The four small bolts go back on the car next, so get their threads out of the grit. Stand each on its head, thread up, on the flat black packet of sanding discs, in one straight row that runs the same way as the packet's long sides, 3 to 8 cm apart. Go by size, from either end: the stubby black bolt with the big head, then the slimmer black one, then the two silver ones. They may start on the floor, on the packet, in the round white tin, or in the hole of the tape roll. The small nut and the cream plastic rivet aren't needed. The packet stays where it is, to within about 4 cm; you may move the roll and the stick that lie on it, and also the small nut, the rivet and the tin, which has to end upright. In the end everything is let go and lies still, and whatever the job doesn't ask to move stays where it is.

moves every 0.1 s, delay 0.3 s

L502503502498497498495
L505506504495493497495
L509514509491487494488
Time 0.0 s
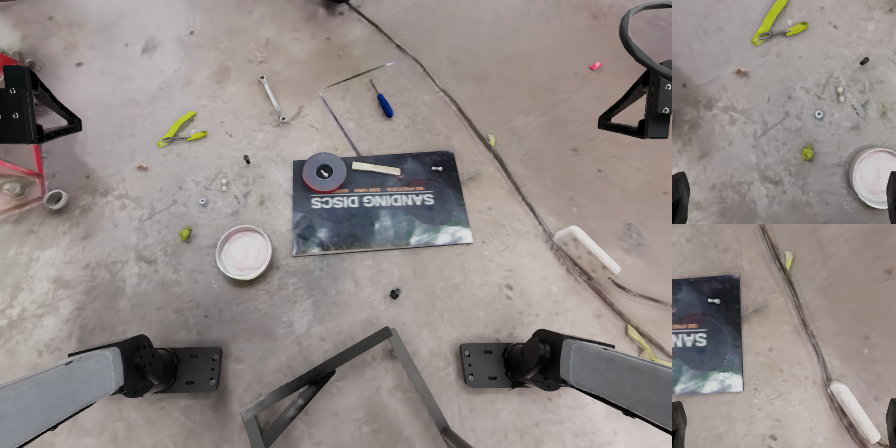C570 R592569306496589544600503504098 L415567304499589546600501501098

L514519513488482492491
L516524515486478491486
L517526516485475490490
L518528516486475490486
L519529517486474491491
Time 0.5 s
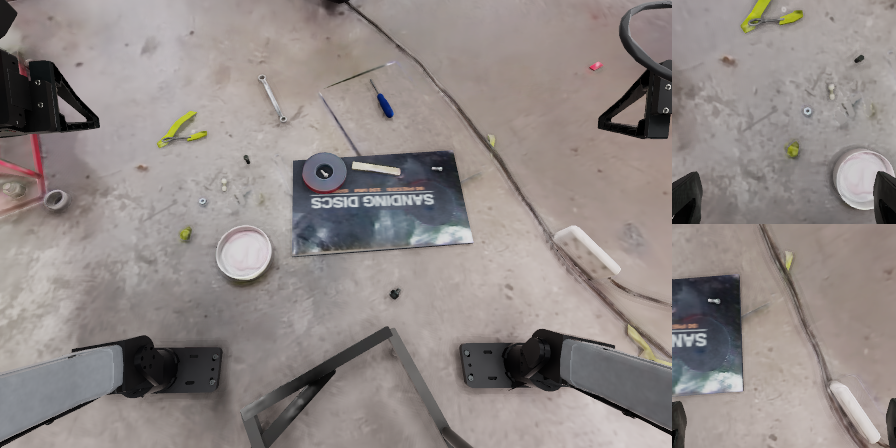C570 R592569306496589544600503504098 L418571307500592539600496508085

L514520511490480494495
L515520513491481494490
L516522514491480494490
L515519514492483494495
L518525517491483493491
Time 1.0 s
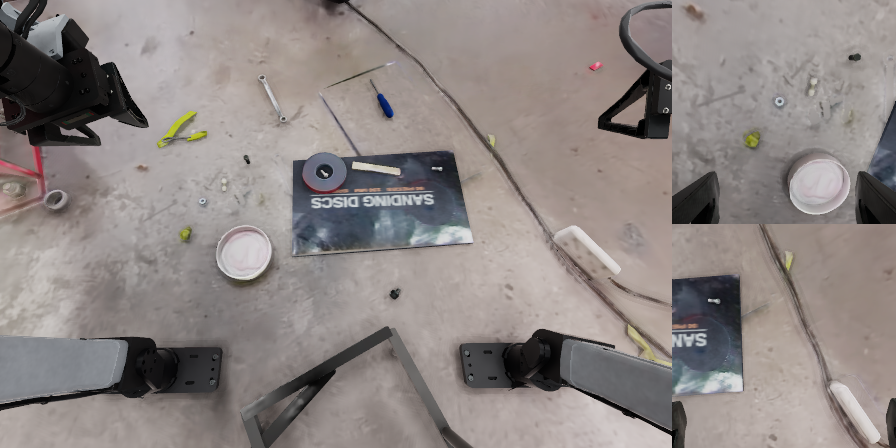C570 R592569306496589544600503504098 L426585315505598520593489536066

L519526518490482493491
L518522517492484493495
L520525517491483493490
L521527517490482492490
L519523515491484493495
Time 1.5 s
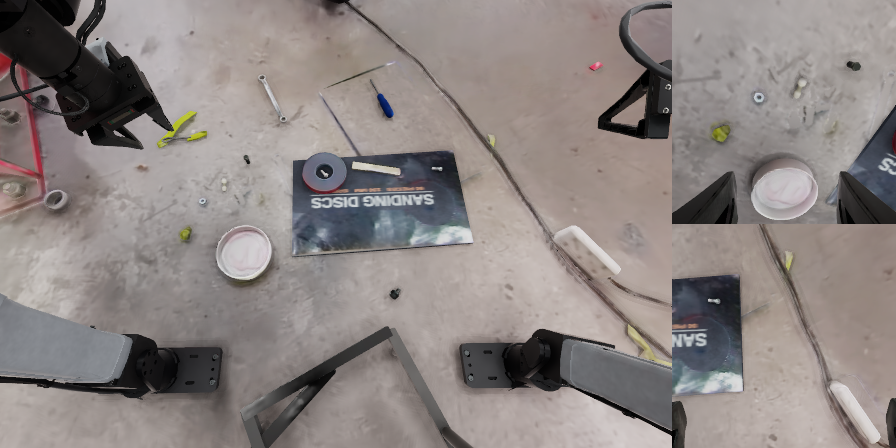C570 R592569306496589544600503504098 L431595320508599509583488554050

L521526516490483492491
L522528516489482492491
L519523513490484493494
L521526513488483492500
L521528512487481492500
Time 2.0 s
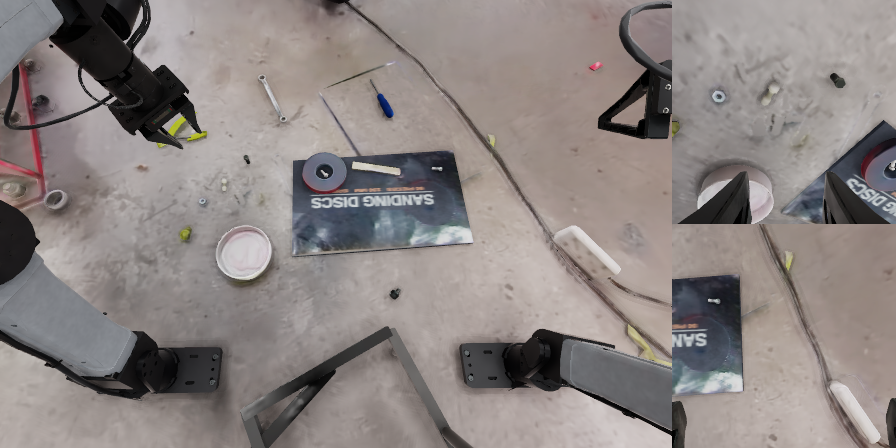C570 R592569306496589544600503504098 L438606328516599500571489570035

L517521509489484493500
L517523507488484493500
L517520506487484493500
L516518507488485493500
L514519504489488494500
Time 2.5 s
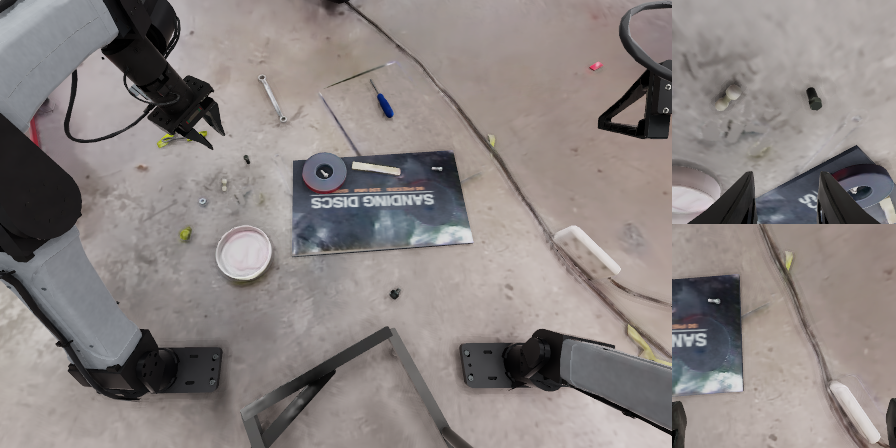C570 R592569306496589544600503504098 L444617334526596492555492583032

L512517499490491495500
L510514499492493497500
L509511500494494497500
L508510499494495498500
L508510499494495498500
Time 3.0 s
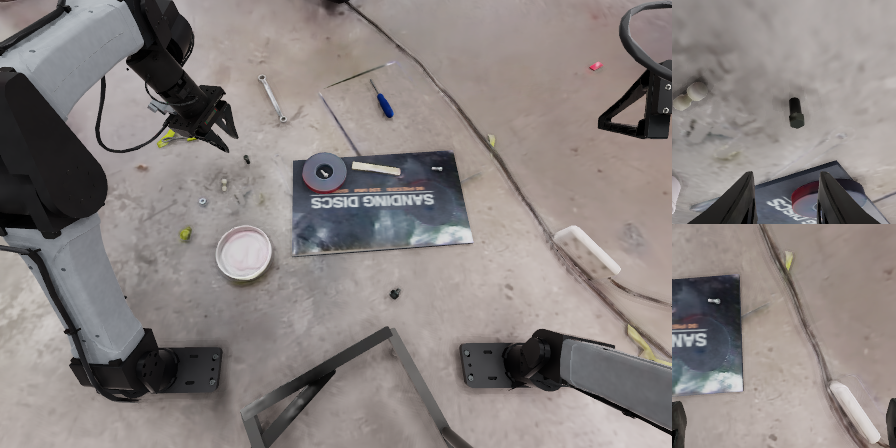C570 R592569306496589544600503504098 L448625337534593488543496590032

L508511498494496498500
L508512498494496498500
L507509497494497499500
L505507496495498499500
L505505495495498499500
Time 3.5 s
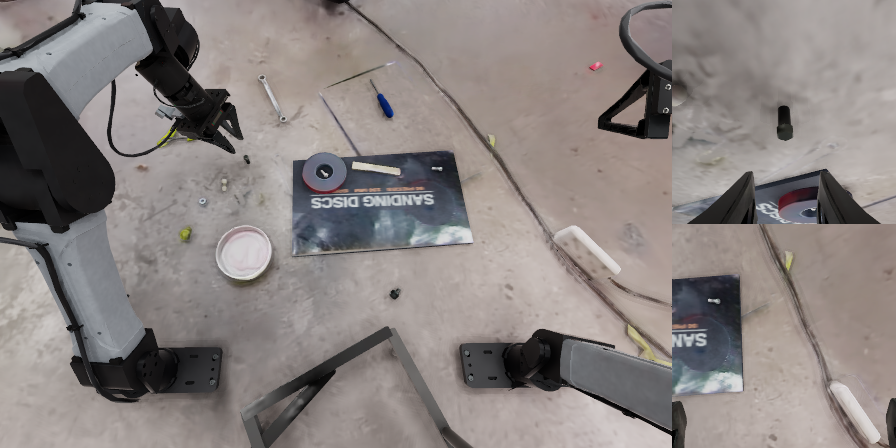C570 R592569306496589544600503504098 L449628339536592488538497592032

L504503495495498499500
L504503494495499499500
L503503493495499500500
L503503493495499500500
L502502493496499500500
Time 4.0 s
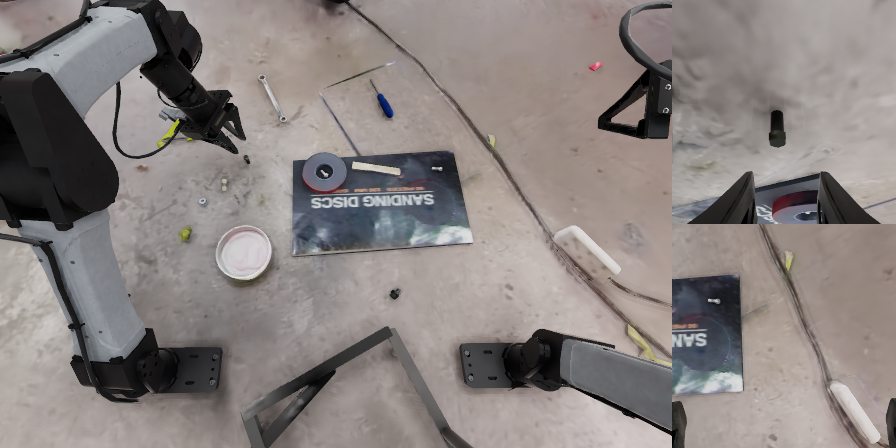C570 R592569306496589544600503504098 L450629340537592488537497593032

L501501495497500500500
L500500497
hold
hold
hold
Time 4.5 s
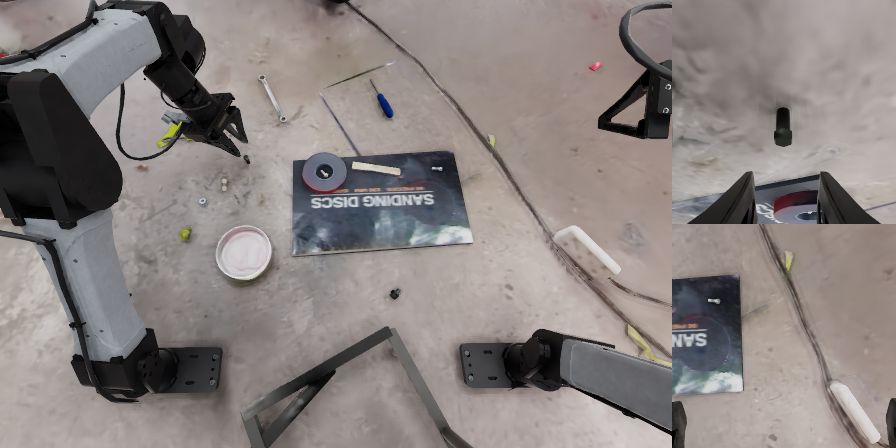C570 R592569306496589544600503504098 L451630338538591485536501593032

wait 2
L500506501500500500494
L501512501500500500495
L501512501
L501515500
L501515499
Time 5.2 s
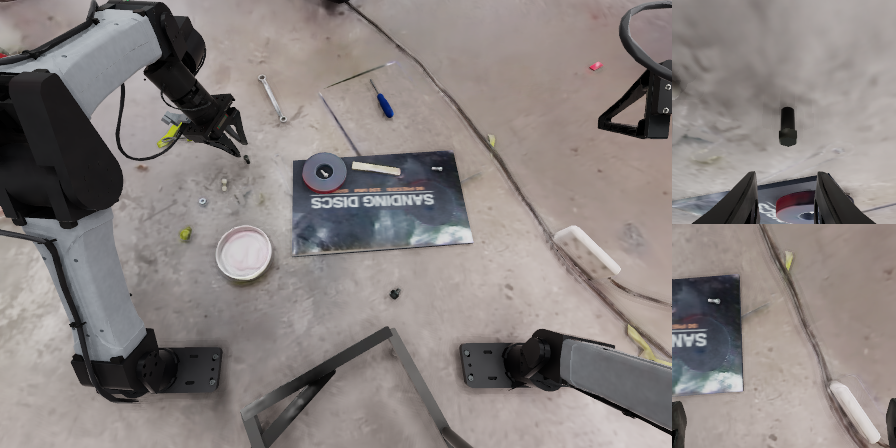C570 R592569306496589544600503504098 L451630338538591484536502593030

L500516499
L501512501
L501512501
L500513500
L500514499
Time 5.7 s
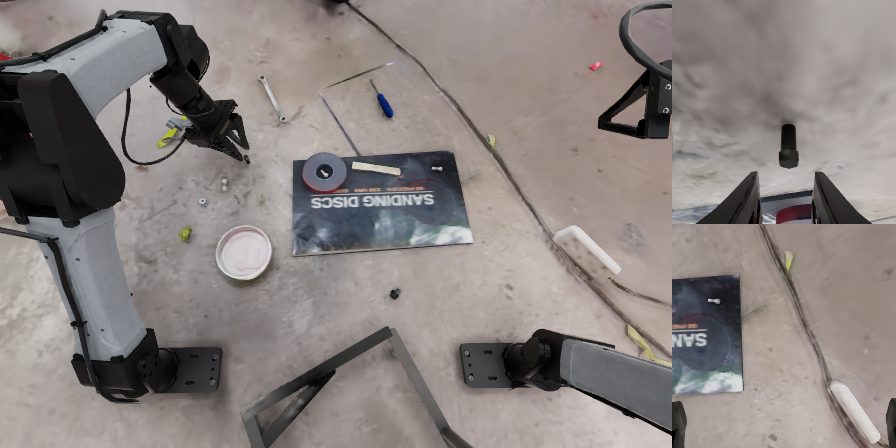C570 R592569306496589544600503504098 L451634338538591483536502593027

L500513499
L500510500
L500508500
L500506500
L500506499
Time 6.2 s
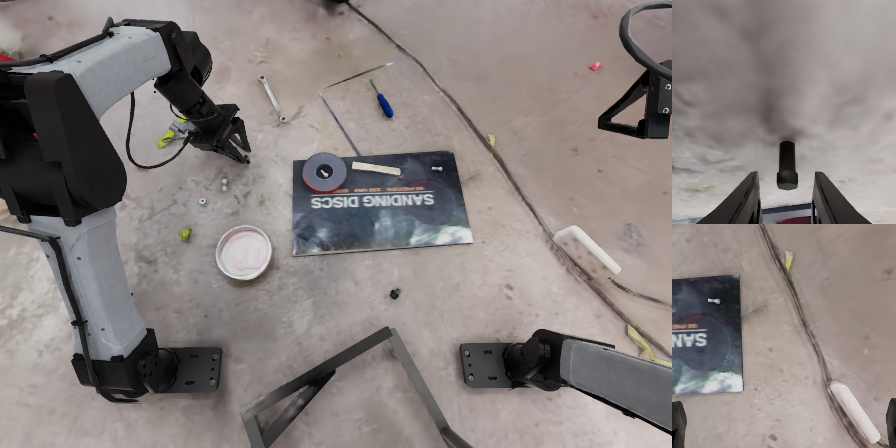C570 R592569306496589544600503504098 L451637338538591484536502593027

L500506498
L500506498
L500505499
L500502500
hold
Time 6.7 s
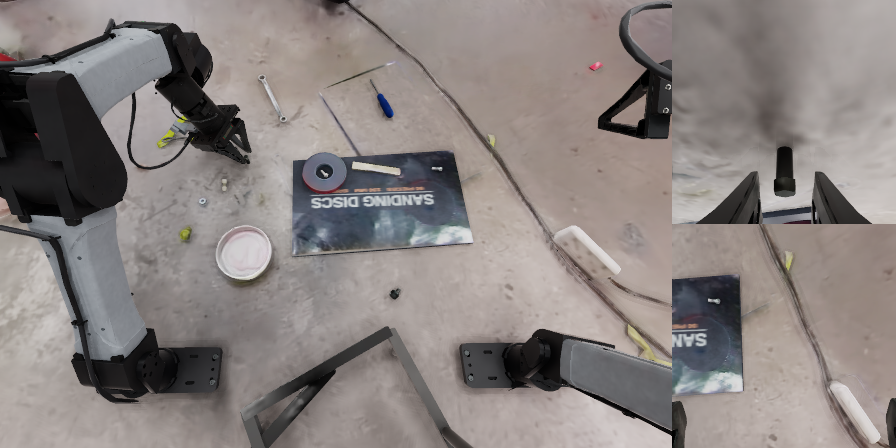C570 R592569306496589544600503504098 L451638338538591484536502593027

hold
hold
hold
hold
L500500500500500500479
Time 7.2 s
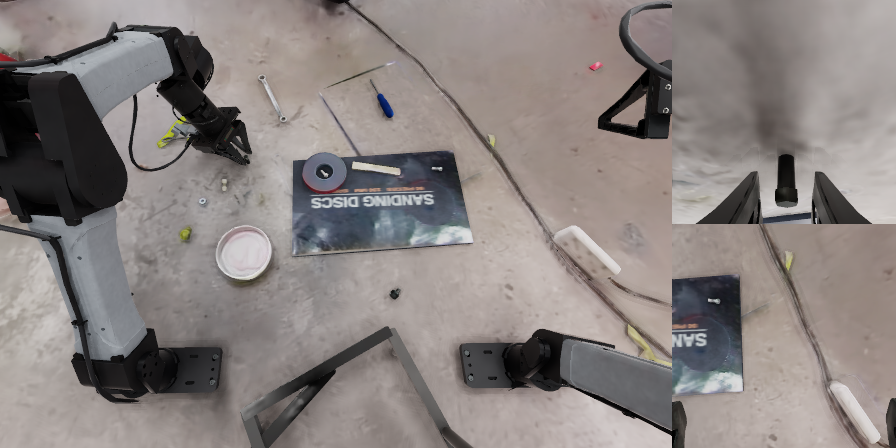C570 R592569306496589544600503504098 L451639338538591484536501593027

L500500500500500500479
L500500500500500500491
hold
hold
hold
hold
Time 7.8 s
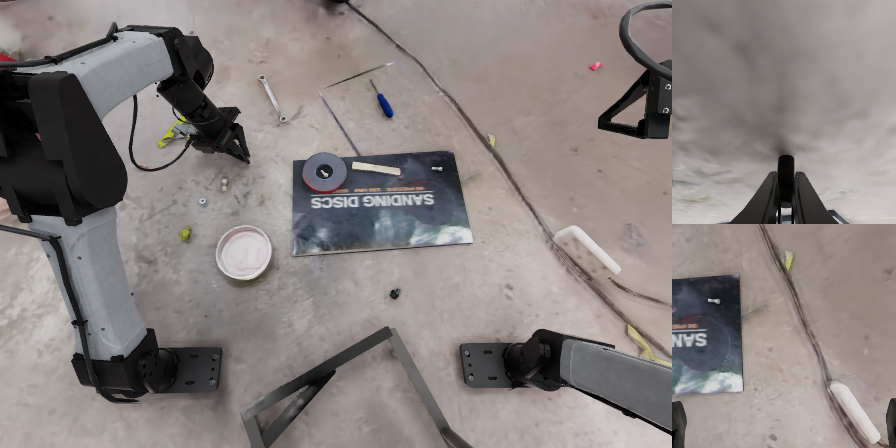C570 R592569306496589544600503504098 L451639338538591484536502593009

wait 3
R495504497497503502495 L500495500500500500495
R491508494493506503495 L500491500500500500495
R482518487488510505487 L500482500500500500495
R474526481484513507489 L500473500500500500504
R479523482486513506494 L500473501
R480524480485514506490 L502478500504502501500
R478525479486515506494 L504484497506505501500
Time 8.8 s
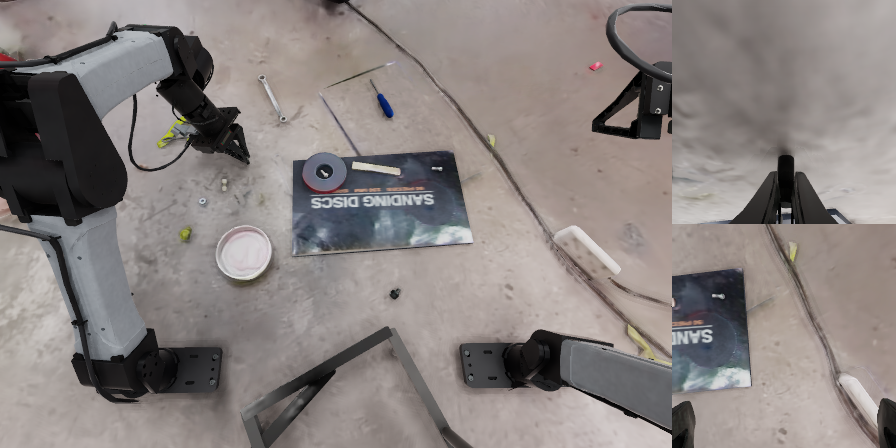C570 R588571305495591540600506500087 L451638338538591483536502593009

R476527478485514506494 L505485497508506502500
R474528476485515505488 L507481500513509503500
R474526476487515505494 L508478505517511503500
R472528474487515505495 L509477506520512503500
R482518480491513504500 L505479509517509503500
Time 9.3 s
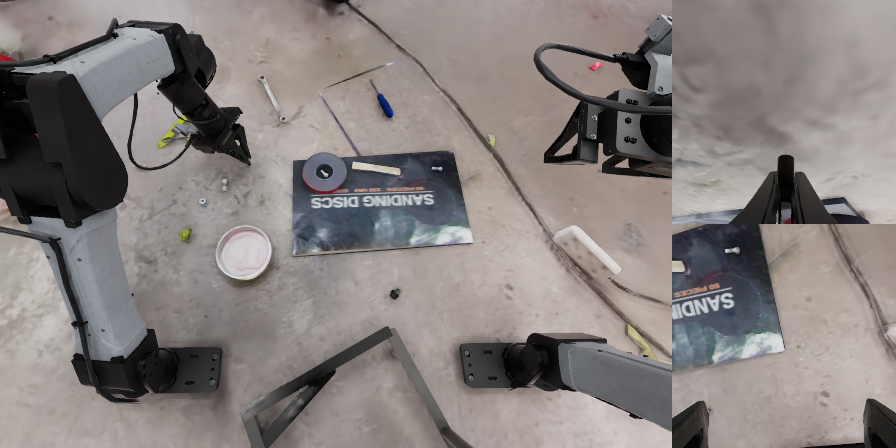C570 R578581299491597524598512486073 L453637335537591481538504592009

R481516483492513504494 L505481509517509503500
R477517483492513505490 L506482510518510503500
R470524478490512506491 L508483506519512504500
R476519482492511505500 L507481507517510503500
R477518483492512505490 L509479510519510503500
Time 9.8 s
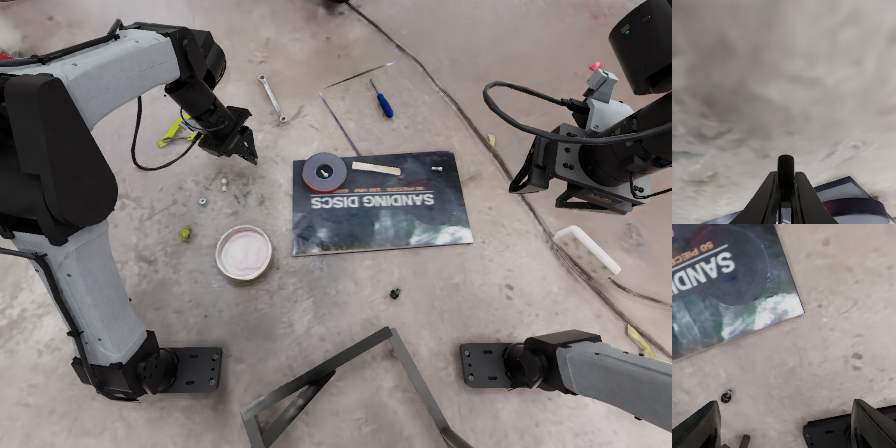C570 R570590292490599511595512472064 L457634335534593488547494588009

R475519483492512505494 L509480510519510503500
R470525478490512506495 L511481508520511504500
R476519482492511505500 L509481510518510503500
R476519483491512506494 L510480511519510503500
R474520484491513506489 L510480511520510503500
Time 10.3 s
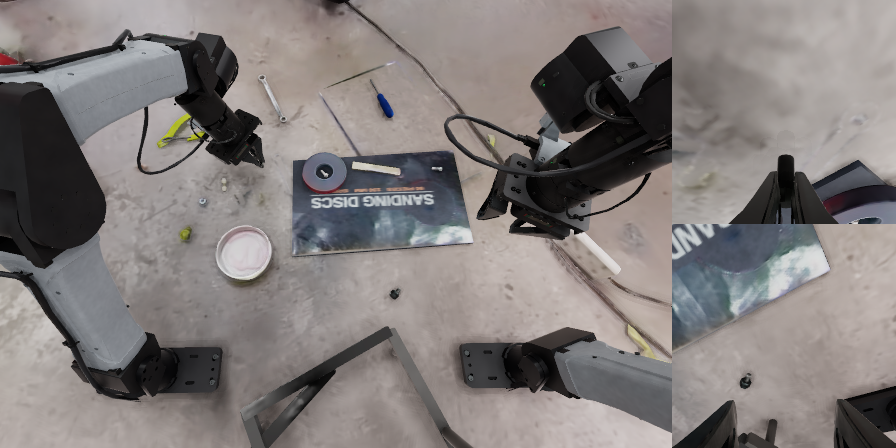C570 R559600285486599500590513459048 L461634332529596496558485580009

R470526479488513506491 L512481509521511503500
R477519483490510505500 L510479510519510502500
R476521485489511505494 L512479512520510502500
R474524484488512506495 L513479512521511503500
R472528480486512506500 L516480510521511503500
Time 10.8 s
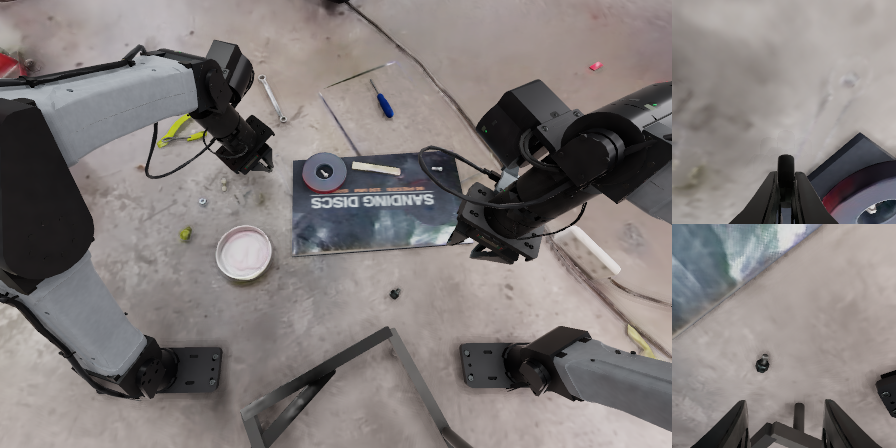C570 R550609279480598492585513449037 L465634330526596503567479572009

R470530479484514507500 L520479509523513503500
R469529481484516508500 L522478511525514503500
R473524484486514507500 L517478513524512503500
R474526485487512506500 L519476514525512502500
R473528486489511506500 L521476514526512502500
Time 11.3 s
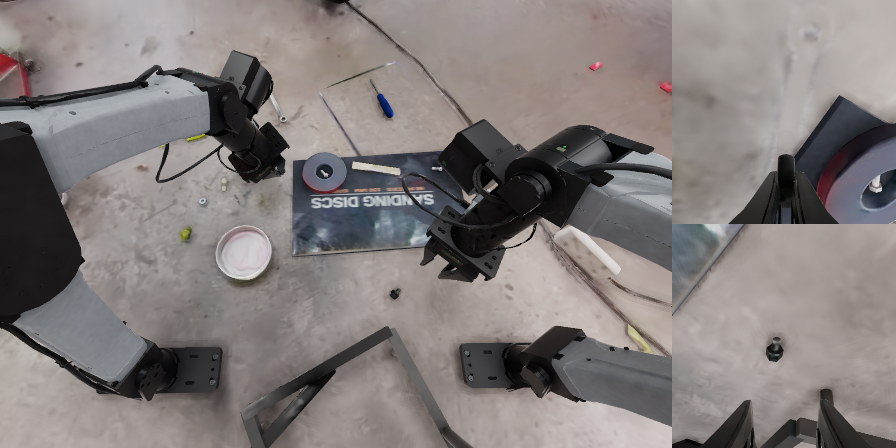C570 R540620272472594480576510436032 L473634327524596514577472557009

R477526486490509505500 L519476514524511502500
R485516490493506503500 L523475513526513502500
R490505496496504502500 L526475514528514502500
R495501497497502501500 L529475511530516502500
R498501494496501500500 L533473512531517502500
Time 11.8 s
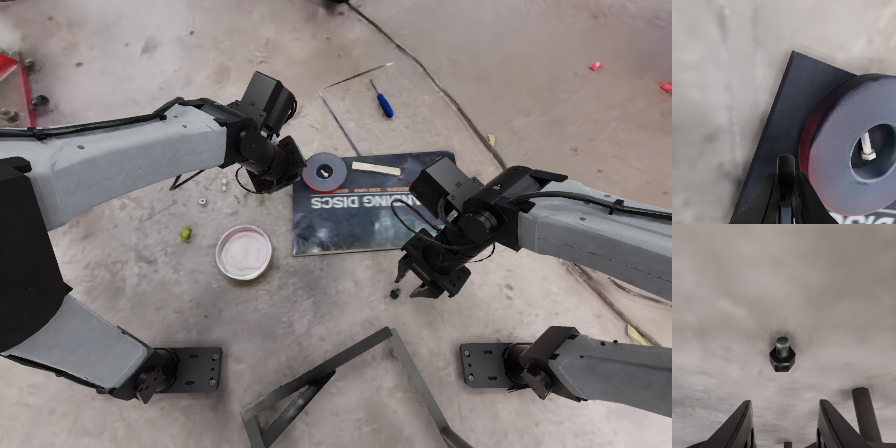C570 R532631267463589472567504426032 L480634324523594526586468539009

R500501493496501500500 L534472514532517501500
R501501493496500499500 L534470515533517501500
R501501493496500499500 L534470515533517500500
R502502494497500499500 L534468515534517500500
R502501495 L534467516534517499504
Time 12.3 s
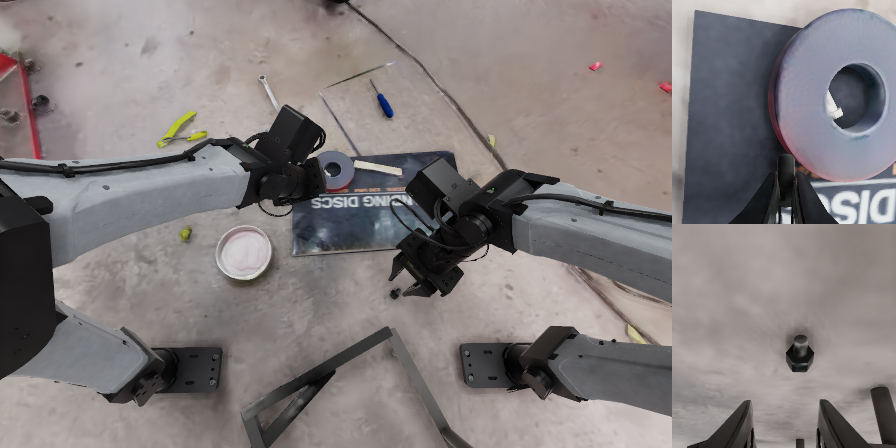C570 R530631268460588474564506424032 L489635321525589538593467515009

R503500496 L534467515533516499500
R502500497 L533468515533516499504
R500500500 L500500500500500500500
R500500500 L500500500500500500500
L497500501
